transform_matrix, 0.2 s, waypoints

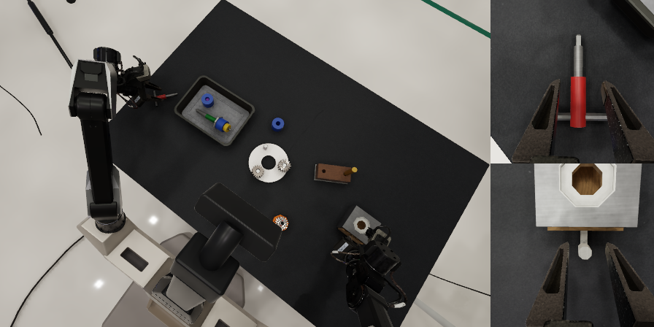R 347 -324 75, 52 0 -85, -2 -100 -1, 33. L 380 494 39, 53 -45 -72, -65 -76 0, 34. Camera 208 -21 855, 18 13 -98, 59 -80 0
right matrix: 0.854 -0.019 0.519 0.347 -0.019 -1.000 -0.004 -0.324 0.519 -0.006 -0.855 0.075; gripper: 0.033
left matrix: 0.547 -0.648 0.530 0.380 -0.463 -0.762 -0.454 0.494 0.698 0.003 -0.716 0.039; gripper: 0.034

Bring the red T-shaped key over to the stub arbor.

right matrix: 0.856 -0.019 0.516 0.348 -0.019 -1.000 -0.005 -0.324 0.516 -0.005 -0.856 0.077
left matrix: 0.546 -0.645 0.535 0.380 -0.459 -0.764 -0.453 0.494 0.701 0.002 -0.713 0.028
